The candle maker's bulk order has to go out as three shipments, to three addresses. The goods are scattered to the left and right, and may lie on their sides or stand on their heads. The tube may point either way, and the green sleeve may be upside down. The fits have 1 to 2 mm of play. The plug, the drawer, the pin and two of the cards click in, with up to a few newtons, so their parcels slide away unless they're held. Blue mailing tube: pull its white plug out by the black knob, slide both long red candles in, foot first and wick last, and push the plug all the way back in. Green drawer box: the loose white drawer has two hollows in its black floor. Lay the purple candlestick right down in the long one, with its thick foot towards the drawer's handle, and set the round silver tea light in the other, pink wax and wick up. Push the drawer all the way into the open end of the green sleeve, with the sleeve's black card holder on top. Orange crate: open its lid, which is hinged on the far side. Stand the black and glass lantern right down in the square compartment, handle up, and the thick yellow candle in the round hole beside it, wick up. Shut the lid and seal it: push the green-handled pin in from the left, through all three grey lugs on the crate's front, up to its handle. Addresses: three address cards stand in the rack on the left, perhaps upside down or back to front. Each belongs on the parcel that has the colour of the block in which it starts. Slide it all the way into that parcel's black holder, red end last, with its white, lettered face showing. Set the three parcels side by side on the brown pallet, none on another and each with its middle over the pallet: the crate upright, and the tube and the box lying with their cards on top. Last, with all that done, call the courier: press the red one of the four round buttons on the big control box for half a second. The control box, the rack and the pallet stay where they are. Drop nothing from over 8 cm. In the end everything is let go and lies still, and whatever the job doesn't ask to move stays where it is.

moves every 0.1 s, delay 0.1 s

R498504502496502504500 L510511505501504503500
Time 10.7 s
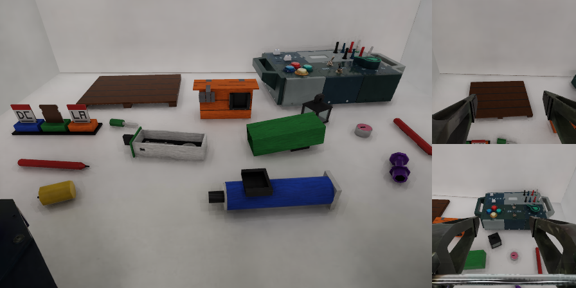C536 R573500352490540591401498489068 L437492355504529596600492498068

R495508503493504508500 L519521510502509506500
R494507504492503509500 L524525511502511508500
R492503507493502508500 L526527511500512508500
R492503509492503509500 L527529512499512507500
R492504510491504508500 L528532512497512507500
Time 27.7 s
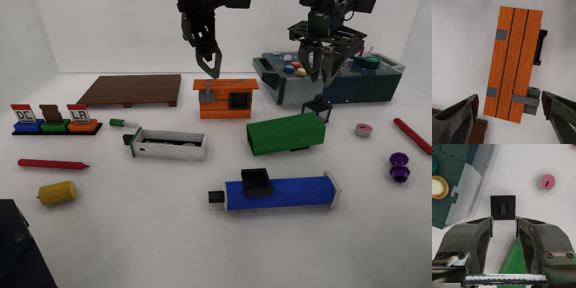C536 R556558380523597512451501587029 L496552389527591531526524406065

L487490495518487495460
L487493494517487492460
L487496493516489489468
L487499493515490486480
L486502494513490484500
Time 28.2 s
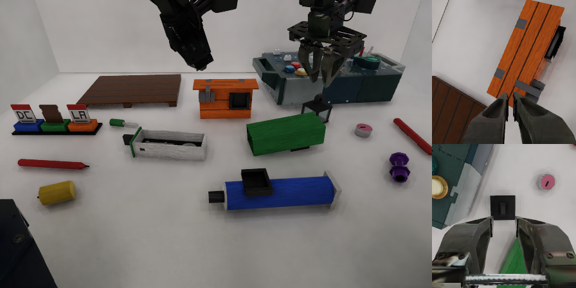C536 R556558380523597512451501587029 L491551385529577556547540421000

L486505494509490482500
L485509495507492481500
L486512496504494480500
L486519496501495480500
L489526496497496480500
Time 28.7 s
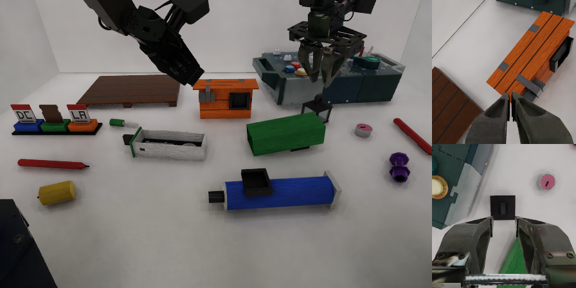C536 R556558380523597512451501587029 L486554383542560568568529433000

L491527497496496481500
L493520497497497487500
L496518498497499491500
L497518498496499493500
L497517499496499493500
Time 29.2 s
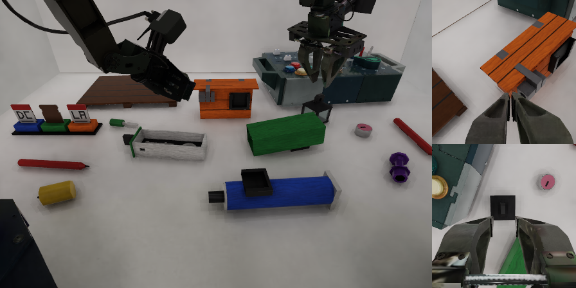C536 R556558380523597512451501587029 L484562382551553568575511435000

L498514502497499494500
L497512503498499495500
L497511503498499495500
L498510503498499495500
L498511502498499496500
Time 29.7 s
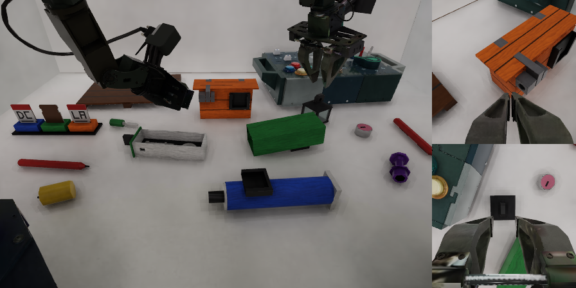C536 R556558380523597512451501587029 L484567382554551567576504435000

L498507502499499497500
L498504502
L497503502
L497503502
L497502502
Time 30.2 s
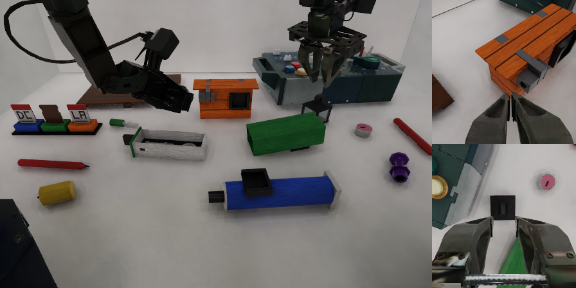C536 R556558380523597512451501587029 L484568382555550567576502436000

L497502502
L498503501
hold
hold
hold
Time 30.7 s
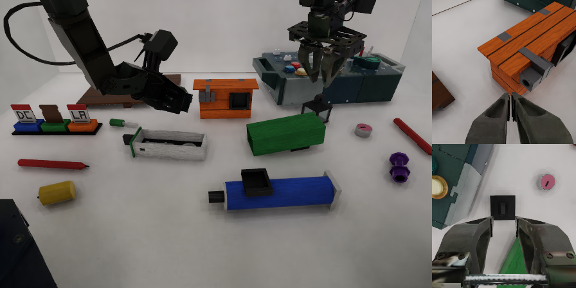C536 R556558380523597512451501587029 L484569383555550567577501436000

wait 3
L507503509
L514508517499499500500
L513507514
L512503506
L507494501
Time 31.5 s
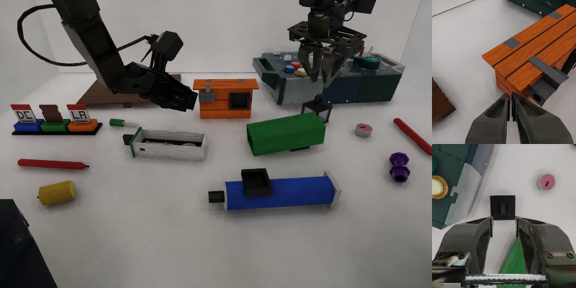C536 R556558380523597512451501587029 L486571388554551567578500437000

L504486498
L504478499
L504473499
L504474500
L504475502
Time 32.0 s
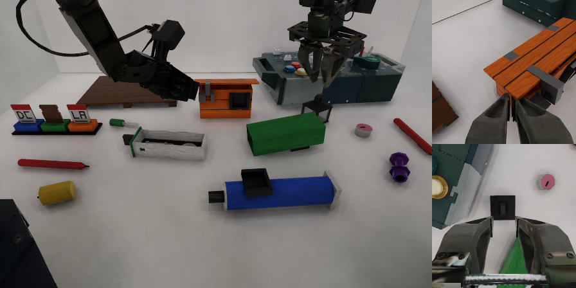C536 R556558380523597512451501587029 L487564389554551567578500437000

L505477504
L505477507
L506477512
L505477516
L504480517
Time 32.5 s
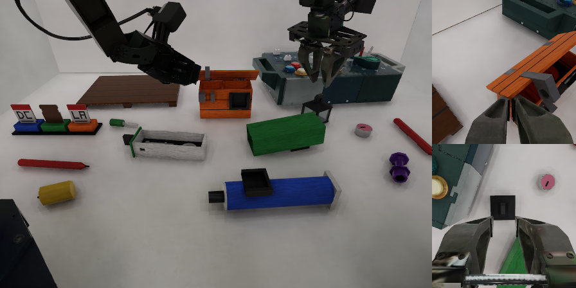C536 R556558380523597512451501587029 L488559391554552566578499437000

L502483517503500500500
L502486515
L501488510
L501491509
L501493510
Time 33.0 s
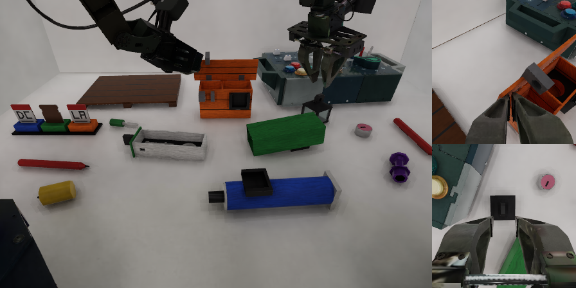C536 R556558380523597512451501587029 L489555396555551566577499437000

L500493511
L499496510
L500497510
L500498507
L499498504
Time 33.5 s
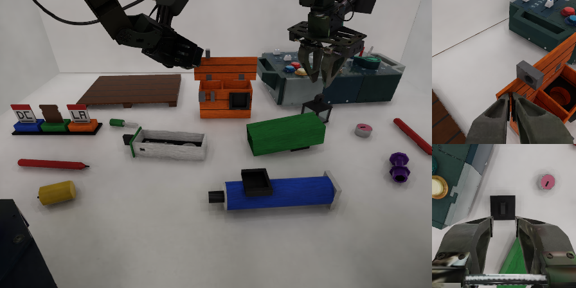C536 R556558380523597512451501587029 L489553400555551567577500437000

L500498503
L500498502
L500499502
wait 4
R501506499500500499500 L494493493
R502511497 L489486487
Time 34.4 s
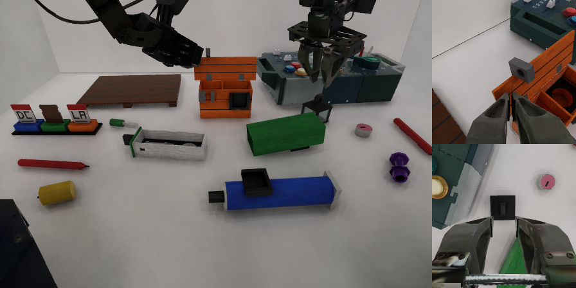C536 R556558380523597512451501587029 L488553400555551567577500437000

R503513497 L487482484
R502511497 L489483487
R503512498 L495489492
R503513499 L499493495
R504512501 L501495496
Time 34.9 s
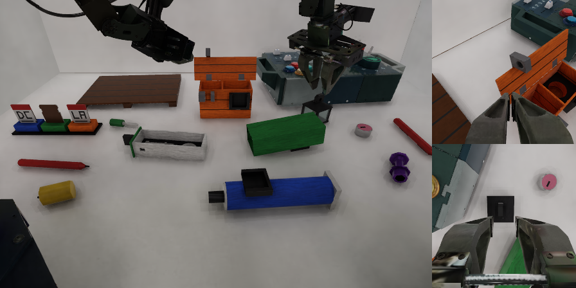C536 R556563379524596512450501587029 L485550396554551567578500437000

R504509500 L501494497
R505509501 L500495497
R505508503 L500495497
R504509504 L501496498
R505509505 L500499498
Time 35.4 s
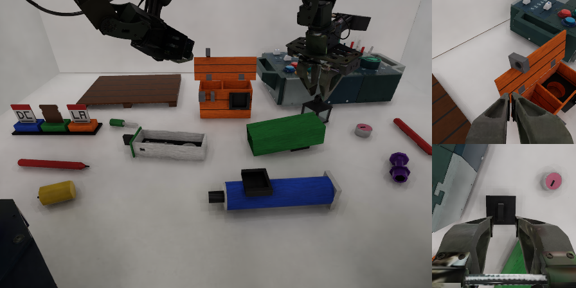C536 R556567380524596511449502586029 L485549396554551567578500437000

R504505505
R503502506
R502499506
R503499505
R503499504
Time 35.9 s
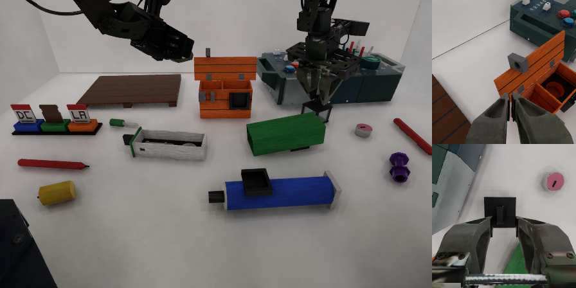C536 R557568380524596511449503586029 L485548396554551567577500437000

R503499505
R501499504
R500499502
hold
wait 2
R499499502501499500472
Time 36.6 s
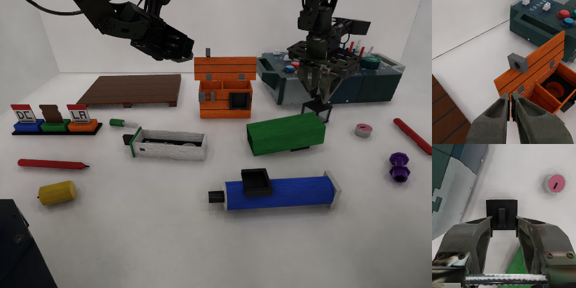C536 R557568381524596512450502587029 L485548396554551567577500437000

R498497504502499501472
R500484502501500500486 L497488485498497502500
R502471499500500500493 L493475470496495503500
R495462500500495500493 L494475461496495503500
R486459504501489501493 L494485458496496504500
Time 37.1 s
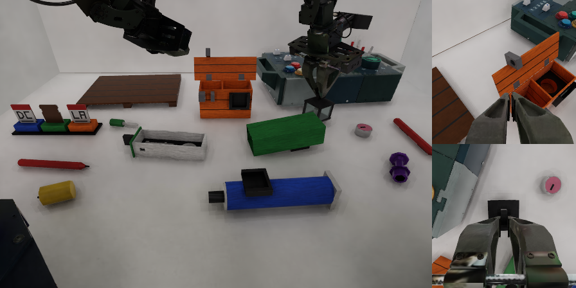C536 R558564381524596512450502586008 L483543390551553568580500440000

R482463505501487501493 L493492461496496504500
R473468505502486501493 L493496461496496504500
R467472505502485501493 L493498460495496504500
R465475505501485501493 L493500461495496503500
R462476506501484501493 L493502463495497504540
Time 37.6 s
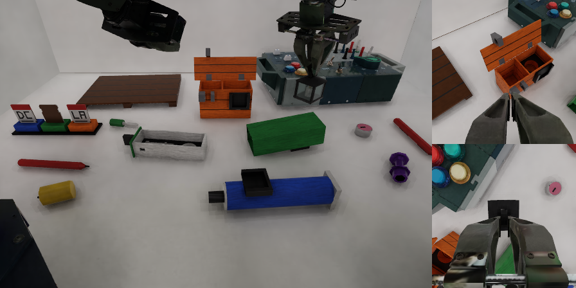C536 R550553383522596515434503575008 L480537372544559568584500446000

R460477507502484501493 L493504464494496504540
R462481505501485501493 L494506469494496503539
R461487504500485501493 L498507481496498502519
R459489505500484501493 L499507492497499501506
R463491504500486500493 L499507497
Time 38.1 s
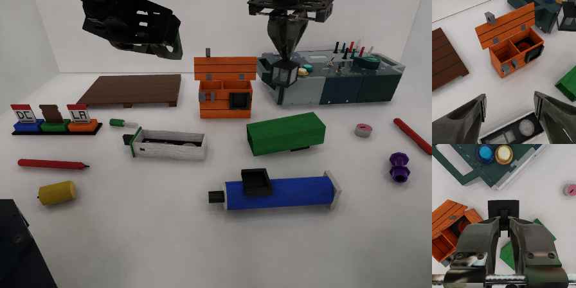C536 R533545387516596521418501557008 L478536360538563567587500450049

R461492504500485500493 L500506498
R458492505500484500493 L500507498
R462493504500486500493 L500506499
R461494504500485501493 L500506499
R458494504500483501493 L500505499
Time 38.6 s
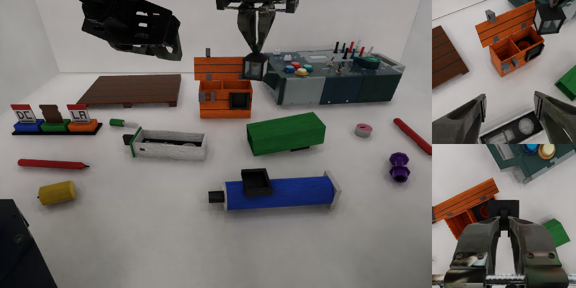C536 R518543389512596524408502539008 L478537360538564567587500450049

R463495504500485501493 L500503500
R464498502500486501493 L500502500
R467500502500486501493
R469499502501487501493
R475498501501490501493
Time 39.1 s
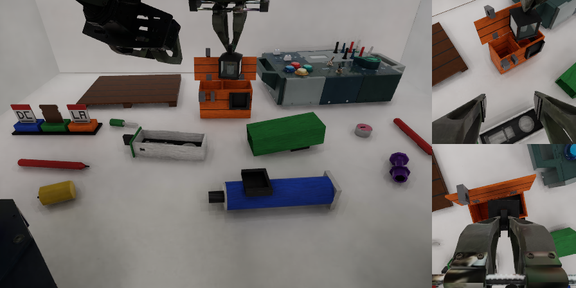C536 R505543392507597525402502519008 L478538360538565566587500450049

R480500500501491501493
R483503500500491501493
R485504499500492501493
R486502500501493501493
R485502498501493501493
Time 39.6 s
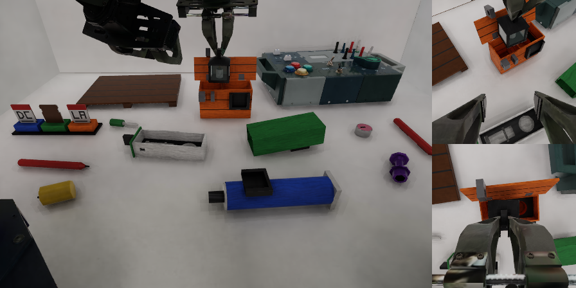C536 R500546392504597525400502509008 L478538360538565566587500450049

R485499499501493501493
R486500499501493501493
R487499499501494501493
R490498499501496501493
R492495499501497502493
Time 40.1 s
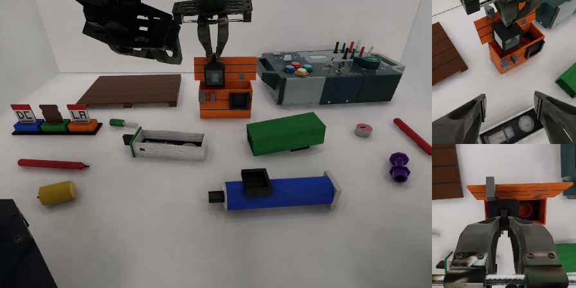C536 R498548393503597525400503503008 L478538360538565566587500450049

R492495498501498502493
R493495498
R494495498
R494495498
R496495499
